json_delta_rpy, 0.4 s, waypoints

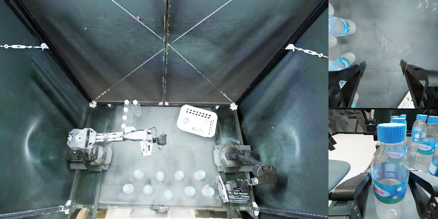R -226 -276 99, -22 98 0, 98 22 1, 51. L 25 104 224, -1 1 -100, 100 9 0, 63. Camera -230 13 1252, 45 -1 -90, 1 -100 2

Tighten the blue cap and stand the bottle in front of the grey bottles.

{"right": {"position": {"x": 0.9, "y": -1.0, "z": 5.4}, "rotation": {"roll": 0.1, "pitch": -0.3, "yaw": 0.1}, "grip": 0.46}, "left": {"position": {"x": -0.3, "y": -0.2, "z": -0.1}, "rotation": {"roll": -0.2, "pitch": 0.0, "yaw": 0.1}}}
